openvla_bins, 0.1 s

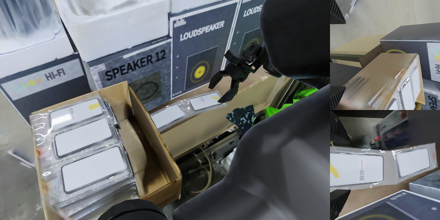R 226 -66 965, -53 66 53, -31 -74 60, 87. L -405 295 448, 3 -29 96, 100 -4 -4, 108. Camera 778, -2 -62 -78

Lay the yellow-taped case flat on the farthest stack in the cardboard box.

128 128 128 128 128 128 206 128 128 128 128 128 128 255
